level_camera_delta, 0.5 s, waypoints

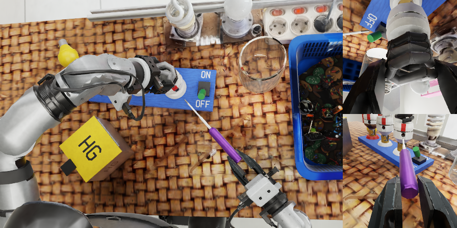R -6 765 25, -63 11 77, 76 -9 64, 18. L -148 709 196, 36 90 23, -54 0 84, 52. Camera 853, -18 97 15, 98 18 0

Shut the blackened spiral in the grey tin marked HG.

R491503506497502507486 L500500500500500500488
